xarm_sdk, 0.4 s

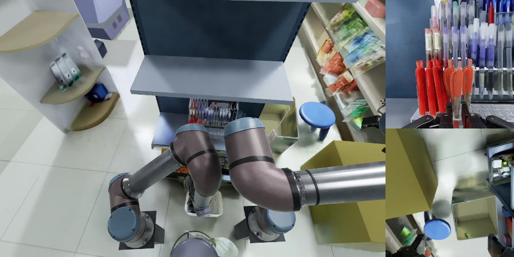R 243 -661 432, 43 -21 -88, 42 91 -1, 87. L 493 -21 76, 99 -7 -15, -7 -100 -4, 16. Camera -102 23 998, 57 -1 -82, -4 -100 -2
right.set_servo_cartesian([243.0, -660.5, 432.1, -179.2, 28.4, 155.8])
right.set_gripper_position(848)
left.set_servo_cartesian([493.3, -21.4, 76.5, -164.5, -81.2, -19.5])
left.set_gripper_position(154)

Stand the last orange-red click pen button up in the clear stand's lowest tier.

right.set_servo_cartesian([243.0, -660.5, 432.2, -179.2, 28.4, 155.8])
right.set_gripper_position(849)
left.set_servo_cartesian([477.5, -23.5, 83.5, -165.3, -81.3, -18.7])
left.set_gripper_position(149)
